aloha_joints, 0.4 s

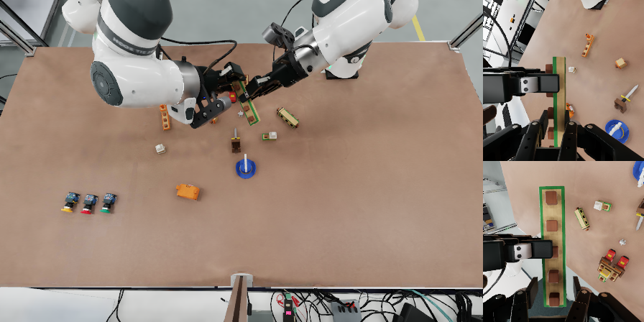R joints 44 20 -13 -84 54 90 8, 409 -2 420, -52 57 -63, 7 -71 -70, 53. L joints -49 -3 6 -120 -54 144 142, 453 30 409, 10 -74 -67, -52 53 -67, 27. Camera 826 28 928, -33 -2 -94, 0 100 -2
[-0.848, -0.054, 0.099, -2.088, -0.942, 2.515, 2.484, 0.30, 0.769, 0.342, -0.234, -1.465, 0.943, 1.564, 0.138, 0.60]

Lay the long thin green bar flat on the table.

[-0.848, -0.054, 0.099, -2.088, -0.942, 2.515, 2.484, 0.00, 0.763, 0.341, -0.229, -1.467, 0.943, 1.564, 0.137, 0.55]
